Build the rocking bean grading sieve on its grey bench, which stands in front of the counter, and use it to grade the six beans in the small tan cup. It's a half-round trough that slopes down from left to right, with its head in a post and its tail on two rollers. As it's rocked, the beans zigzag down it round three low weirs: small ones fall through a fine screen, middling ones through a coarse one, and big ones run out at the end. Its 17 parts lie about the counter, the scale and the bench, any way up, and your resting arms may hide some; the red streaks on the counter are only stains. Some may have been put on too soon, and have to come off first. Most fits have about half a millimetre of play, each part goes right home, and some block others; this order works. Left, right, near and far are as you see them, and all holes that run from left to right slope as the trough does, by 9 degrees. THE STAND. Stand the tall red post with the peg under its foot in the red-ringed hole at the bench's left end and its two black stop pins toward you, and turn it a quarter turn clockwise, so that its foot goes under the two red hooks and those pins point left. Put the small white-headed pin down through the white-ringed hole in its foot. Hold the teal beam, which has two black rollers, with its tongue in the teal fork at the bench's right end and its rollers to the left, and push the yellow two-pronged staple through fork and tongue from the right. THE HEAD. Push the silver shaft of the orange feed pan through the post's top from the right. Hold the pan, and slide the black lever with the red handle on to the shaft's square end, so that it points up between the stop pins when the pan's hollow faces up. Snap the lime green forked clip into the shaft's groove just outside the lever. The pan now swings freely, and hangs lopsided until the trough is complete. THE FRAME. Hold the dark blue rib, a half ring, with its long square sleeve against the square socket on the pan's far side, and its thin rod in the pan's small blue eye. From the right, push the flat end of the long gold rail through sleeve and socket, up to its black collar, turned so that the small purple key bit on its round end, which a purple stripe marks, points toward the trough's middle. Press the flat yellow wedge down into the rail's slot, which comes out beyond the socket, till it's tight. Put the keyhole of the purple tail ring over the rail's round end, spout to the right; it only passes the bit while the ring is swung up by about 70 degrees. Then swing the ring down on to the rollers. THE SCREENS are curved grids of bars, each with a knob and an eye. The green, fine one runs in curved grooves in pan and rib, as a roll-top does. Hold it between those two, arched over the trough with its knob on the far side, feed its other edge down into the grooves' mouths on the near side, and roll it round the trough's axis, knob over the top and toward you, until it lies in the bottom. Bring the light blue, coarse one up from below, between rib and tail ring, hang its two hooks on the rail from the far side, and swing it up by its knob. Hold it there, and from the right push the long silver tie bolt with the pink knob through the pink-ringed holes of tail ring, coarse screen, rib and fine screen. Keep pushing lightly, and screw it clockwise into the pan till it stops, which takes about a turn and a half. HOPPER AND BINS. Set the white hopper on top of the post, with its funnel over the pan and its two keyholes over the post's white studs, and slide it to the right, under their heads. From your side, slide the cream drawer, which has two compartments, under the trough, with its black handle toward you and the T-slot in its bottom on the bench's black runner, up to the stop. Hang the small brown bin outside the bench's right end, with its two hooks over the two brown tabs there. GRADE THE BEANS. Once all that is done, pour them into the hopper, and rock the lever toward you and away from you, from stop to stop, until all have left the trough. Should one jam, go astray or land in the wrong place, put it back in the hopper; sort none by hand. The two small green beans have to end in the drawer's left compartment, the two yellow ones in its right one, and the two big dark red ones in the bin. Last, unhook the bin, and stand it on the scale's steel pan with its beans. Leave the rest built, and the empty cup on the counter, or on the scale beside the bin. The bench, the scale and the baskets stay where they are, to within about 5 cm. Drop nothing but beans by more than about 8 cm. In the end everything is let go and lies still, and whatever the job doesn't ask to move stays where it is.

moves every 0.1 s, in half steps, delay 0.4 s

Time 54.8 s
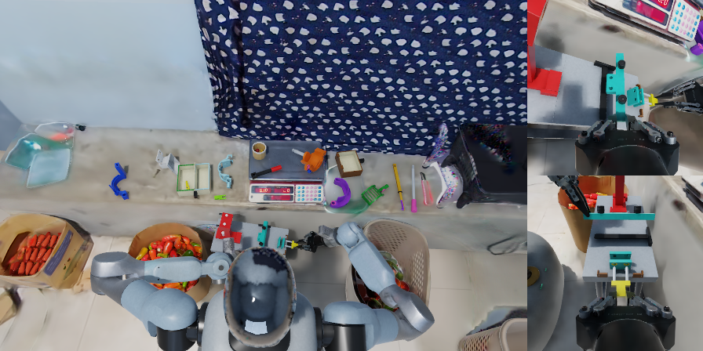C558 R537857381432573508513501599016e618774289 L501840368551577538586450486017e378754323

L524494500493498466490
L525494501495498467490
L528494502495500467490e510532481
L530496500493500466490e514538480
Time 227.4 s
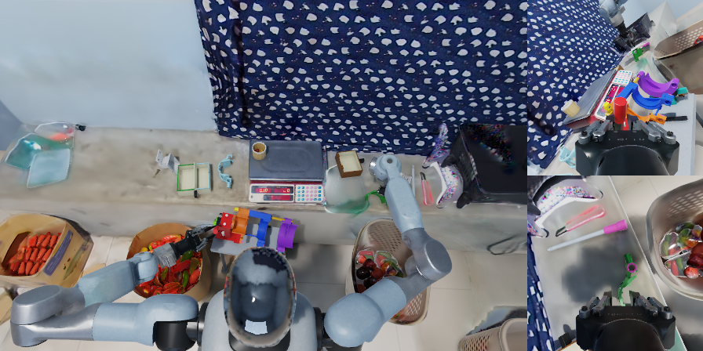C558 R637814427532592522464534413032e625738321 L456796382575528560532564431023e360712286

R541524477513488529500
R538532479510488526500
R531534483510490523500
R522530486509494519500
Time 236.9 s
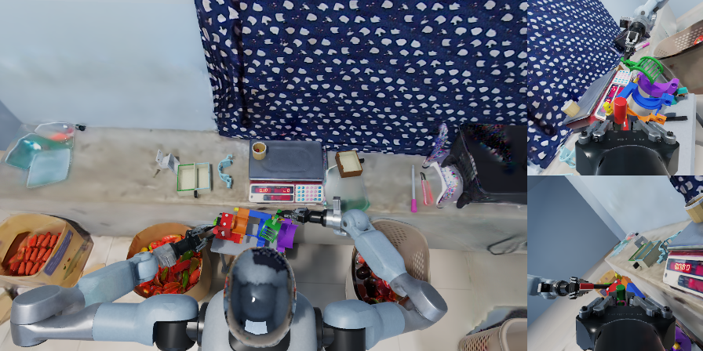C558 R510794394403512519523563575016e624763297 L456796382575528560532564431023e360712286

R463504501511488498490
R467512505511488498490
R469512504509488498490
R481510506506494497490
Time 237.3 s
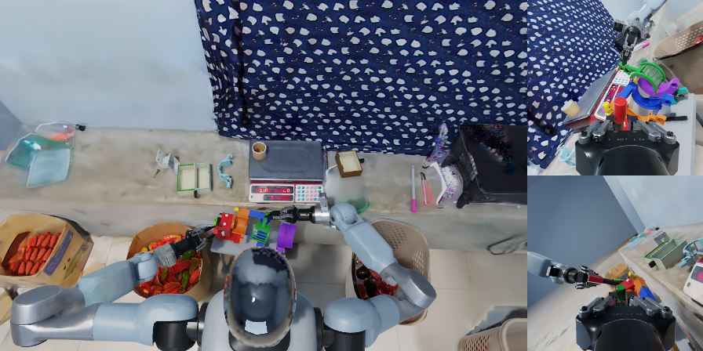C558 R499793391401512506512553584016e620765306 L456796382575528560532564431023e360712286

R492512509
R498516510
R501518510
R501516510
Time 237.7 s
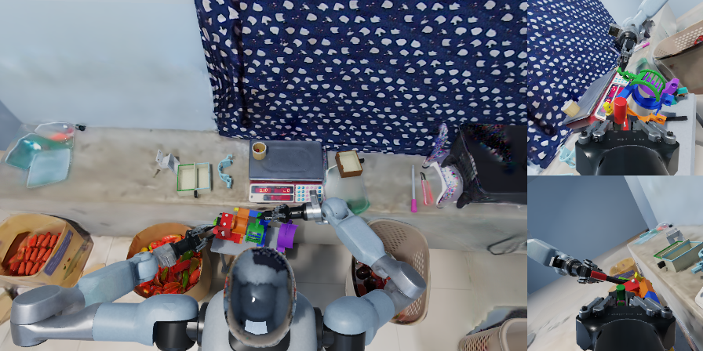C558 R492795391401513499505547588016e615767313 L456796382575528560532564431023e360712286

R501516510
R499514511e495496512
R501512510e498494513
R501508507
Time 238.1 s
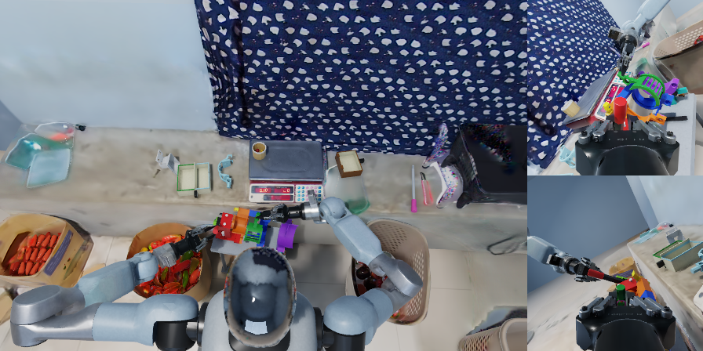C558 R491798392401513498504546589016e614768314 L456796382575528560532564431023e360712286

R501504504
R501500504
R503500503
R503500503
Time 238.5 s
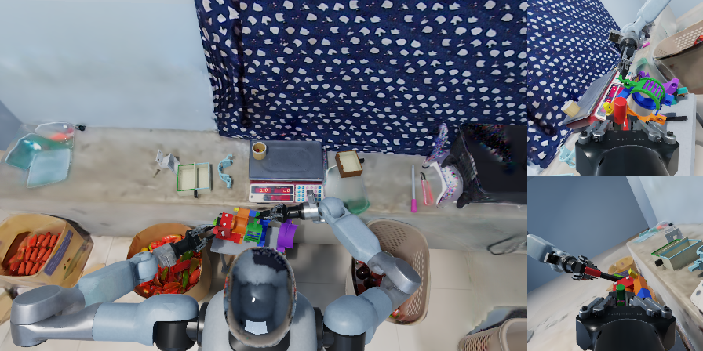C558 R491800393401513498504546589016e613767316 L456796382575528560532564431023e360712286

R503500503
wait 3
R501504507501498501490
R501506513
R499508511
R498508510
R498510510501500501490
R498508507
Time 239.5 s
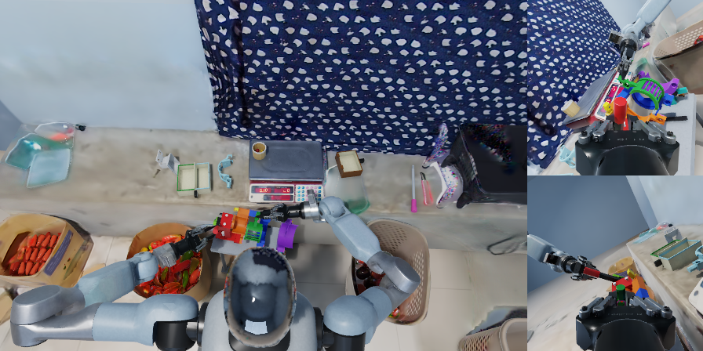C558 R491800394401513498504546589016e612768317 L456796382575528560532564431023e360712286

R500506500510500499490
R497504494519502497490
R498502491511502498490
R499502493
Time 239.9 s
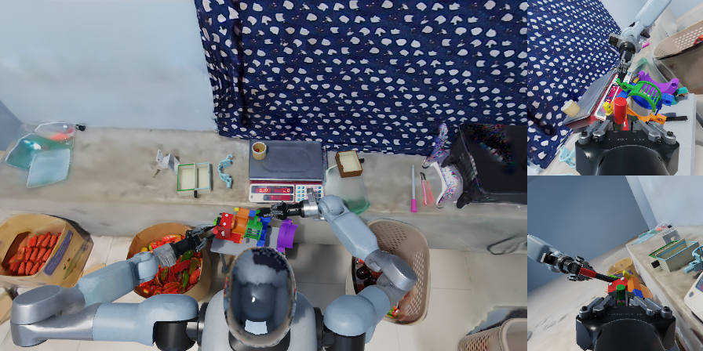C558 R491801397401512498504545589016e611768318 L456796382575528560532564431023e360712286

hold
hold
hold
hold
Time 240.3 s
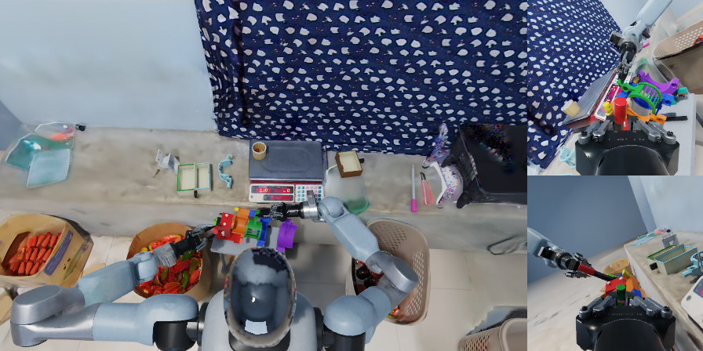C558 R491802397401513500505538592016e612768317 L456796382575528560532564431023e360712286

R499500493511502498490
R499498487521504497490
R497494484519502497490
R497494484517502498490
R498494486517502498490
R497496484517502498490
R498496489514502498490
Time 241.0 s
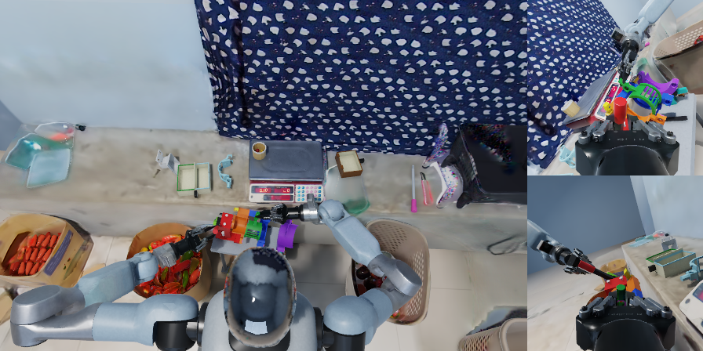C558 R491802395401515503507529595016e614768314 L456796382575528560532564431023e360712286

R499496493507502499490
hold
hold
hold
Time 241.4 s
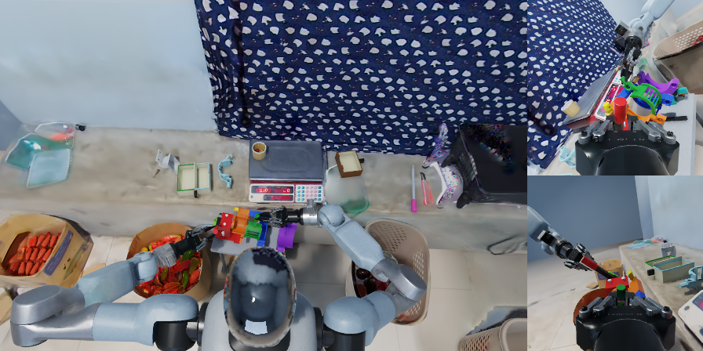C558 R490801393401516507509517598016e616767310 L456796382575528560532564431023e360712286

R497500494507500499490
R498498489514502498490
R498498489513502499490
R498498489513502499490
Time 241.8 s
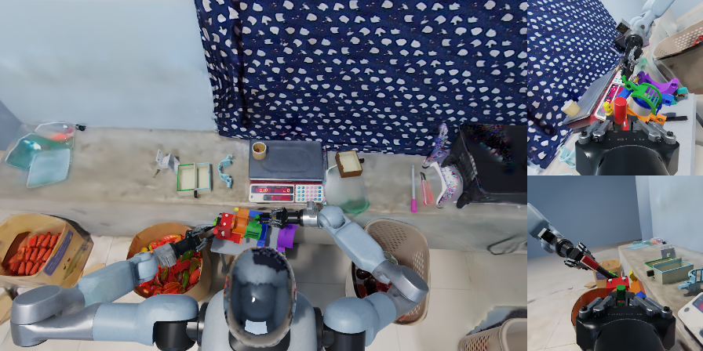C558 R490801392402516508510515598016e617767308 L456796382575528560532564431023e360712286

R496498487516504497490
R498498489511502498490
R496498487513502499490
R498500489517502498490
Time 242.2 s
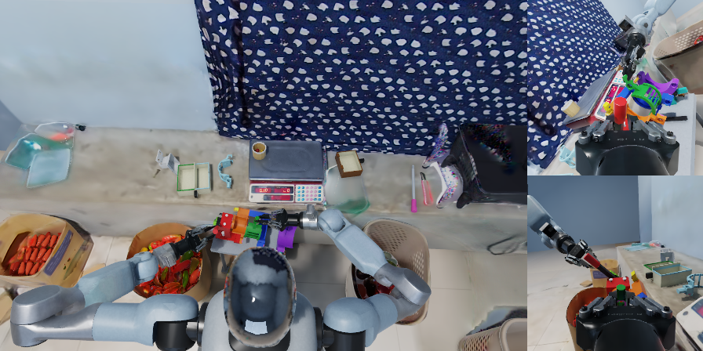C558 R490801391402516510511506599016e618766307 L456796382575528560532564431023e360712286

R498498489511502498490
R496500490511502498490
R496500487516502497490
R498500489511502498490
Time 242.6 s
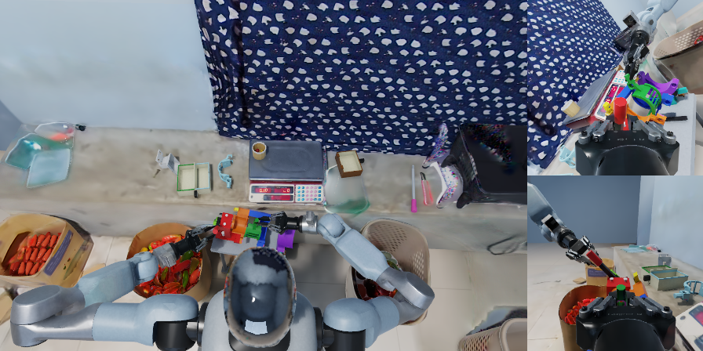C558 R490801389402517514513495599016e620766303 L456796382575528560532564431023e360712286

R499500493
R499500499
hold
hold
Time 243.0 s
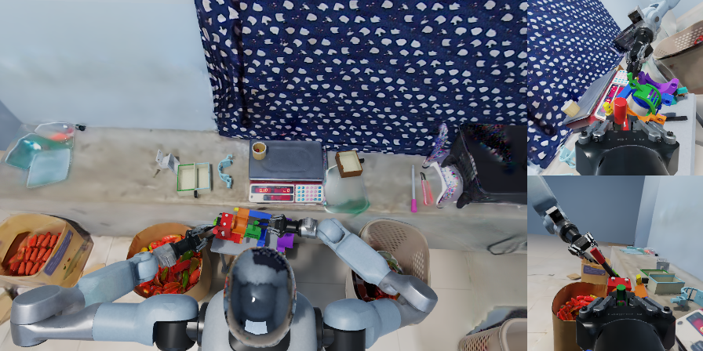C558 R489800387403517517515485598016e621765301 L456796382575528560532564431023e360712286

R500500497503500500490 L501496504493498501500
R499502496507500499490 L502492509486496502500
R499502496507502499490 L504486510486498505500
R499500496506500497490 L504486510489498502500
R499500493506500497490 L504486513489498502500
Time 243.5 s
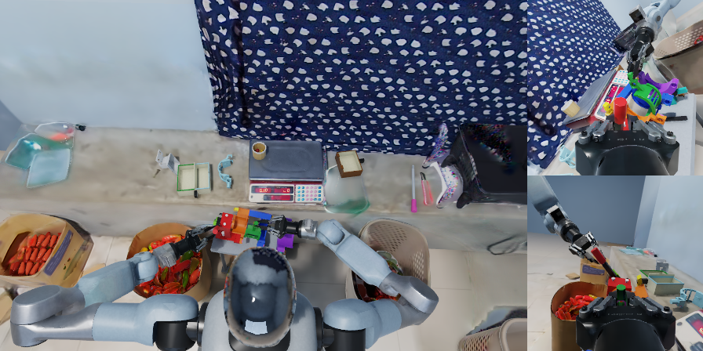C558 R489800387403517518515483598016e622765300 L456797382574529560532563430023e360712286

R500502494507502499490 L504490513486498502500
R499504493507502499490 L503484516486498502500
R499504493507500499490 L502486514487498504500
R499502496507500499490 L502486514490498504500
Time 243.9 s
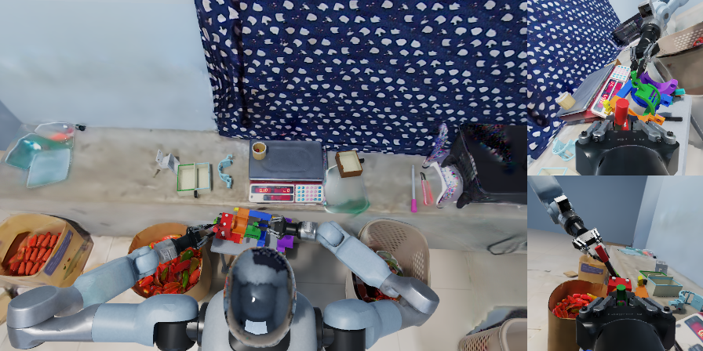C558 R489800386403517519515479597016e622765299 L457796383573537558533556424023e360710284

R499502496507502499490 L503488516487496504500
R499504493507502499490 L503488516486496502500
R499504493 L505486514489498502500
R499504493504500499490 L505488514489498502500
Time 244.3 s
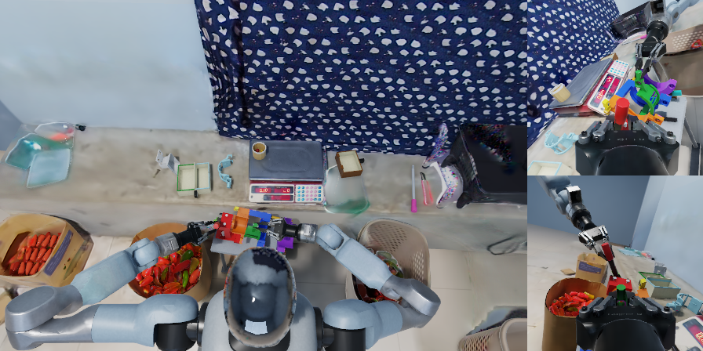C558 R489801386404517520516474595016e623765298 L457795385571545555533547418023e360710284

R499504493509500498490 L505488517487498501500
R499504493507502499490 L503488519486498502500
R499504493504502499490 L500490518489496502500
R499504493506500497490 L502488520489496502500
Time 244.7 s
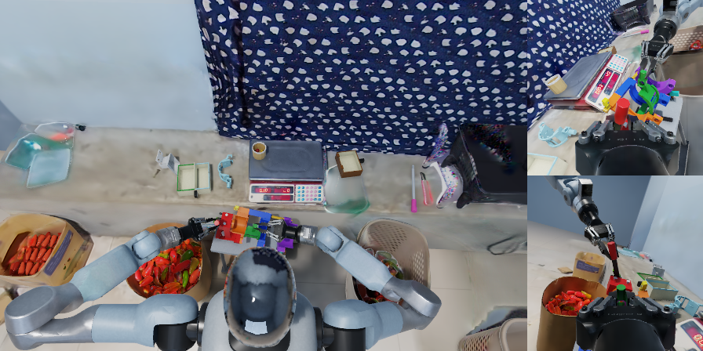C558 R489801385404517522516470594016e623765297 L458794387568552551534539414023e360711284

R499504493507500499490 L502492517486496502500
R500504494507502499490 L502490523486496502500
R500504494507502499490 L500492518489498502500
R499504493507502499490 L500490521489498502500
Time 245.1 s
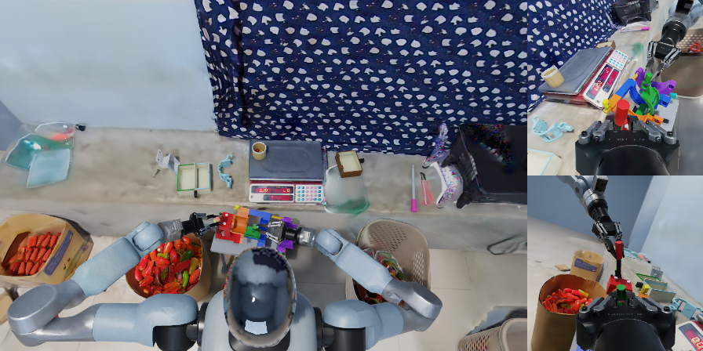C558 R489801384404517524517465592016e623765295 L458794389567559546535530411023e360714286

R499504493 L500494518486496502500
R499504493504500499490 L502492523486496502500
R500504494507500499490 L500492518489496502500
R500506494507502499490 L500492521489496502500
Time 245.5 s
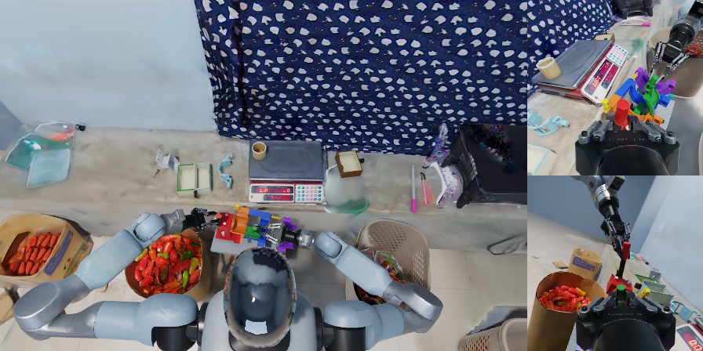C558 R488801383405516526517460590016e624765294 L459793392565565540536520409023e360719290

R499506493507502499490 L500494518486496502500
R499504493507500499490 L500494521486496502500
R500504494504500499490 L499494520489496502500
R499504496504502499490 L499494523489496502500
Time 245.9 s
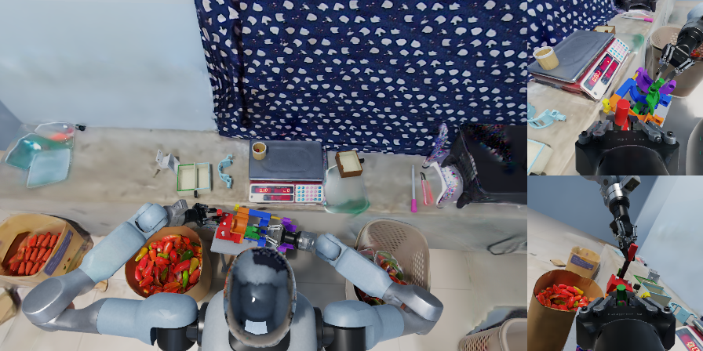C558 R488802382405515527518456588016e624765293 L459793394562570534538511408023e361725295

R499506493507502499490 L500496521486498502500
R499506493507502499490 L500496521486496502500
R500504494506502497490 L497498521489496502500
R500504494506500497490 L499498520489496502500
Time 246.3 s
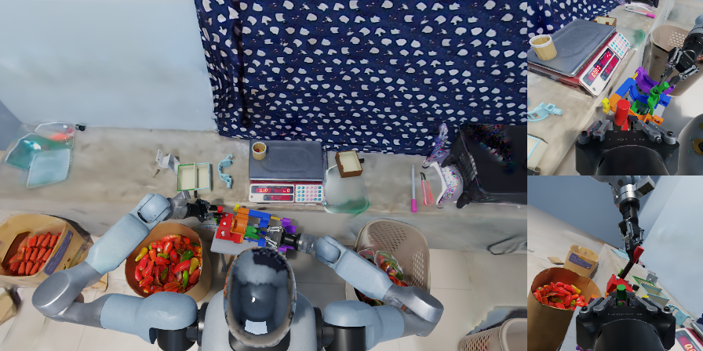C558 R488802382405515528518452586016e624765292 L460793396560575527539501408023e362730301

R500504494507500499490 L498500518486496502500
R499506496507502499490 L493502519486496505500
R499506496 L493502519488496505500
R499504496504502499490 L495502518487498506500
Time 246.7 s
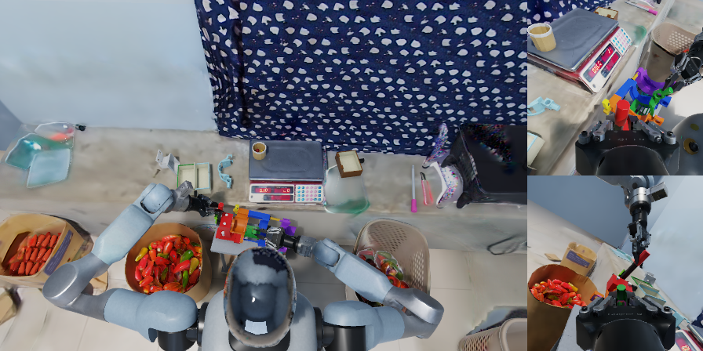C558 R488802381406514530518447583016e624765291 L460793399559578520541492409023e365733308

R499504496507502499490 L495504518484496503500
R499506493507500499490 L495502521486496505500
R500506494507500499490 L492504518487496504500
R499504496506502500490e495510488 L495502518487496504500
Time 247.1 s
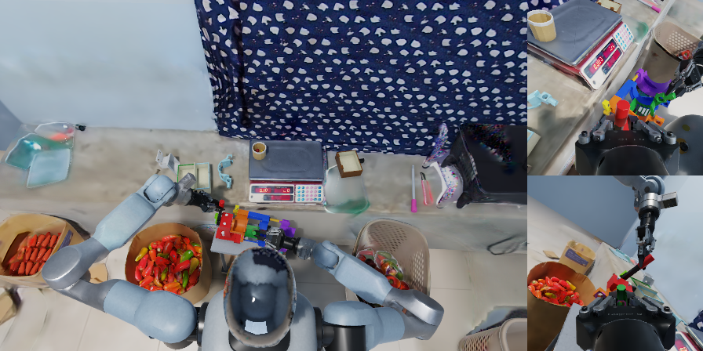C558 R488803380406514531519443580016e624765290 L461794401557581512543483411023e366722317

R499504496504502499490 L493506517484496503500e529450541
R499504496506502497490 L495506518486496505500
R499504496507502499490 L492506518488496505500
R499504496507502499490 L495506515487496504500
